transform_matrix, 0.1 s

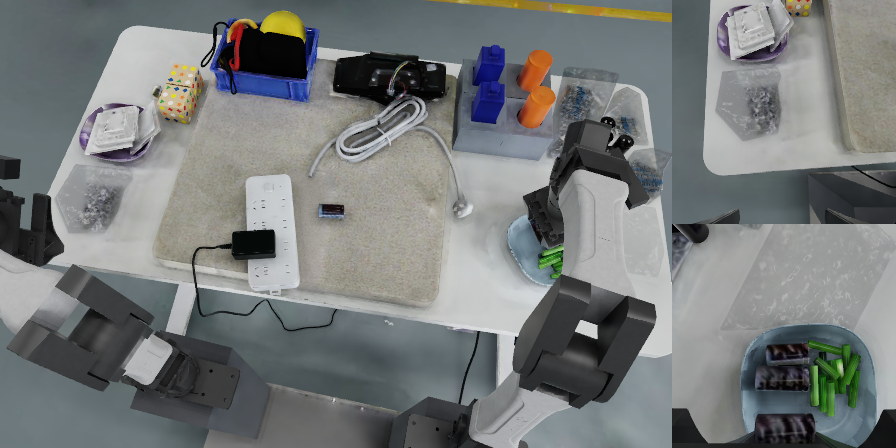R 377 -306 70, 23 -29 -93, -85 -52 -5, 45. L 116 467 173, 56 -1 -83, 1 -100 1, 73. Camera -59 -45 873, 41 10 -91, 23 -97 0
right matrix: 0.467 -0.855 0.227 0.377 -0.805 -0.517 -0.292 -0.306 0.367 -0.046 -0.929 0.070; gripper: 0.045
left matrix: 0.826 0.007 0.564 0.116 0.014 -1.000 -0.007 0.467 0.564 0.014 -0.826 0.173; gripper: 0.073

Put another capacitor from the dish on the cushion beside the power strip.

right matrix: 0.575 -0.787 0.223 0.362 -0.731 -0.617 -0.291 -0.292 0.367 0.005 -0.930 0.107; gripper: 0.000
left matrix: 0.826 0.007 0.563 0.116 0.015 -1.000 -0.008 0.467 0.563 0.015 -0.826 0.173
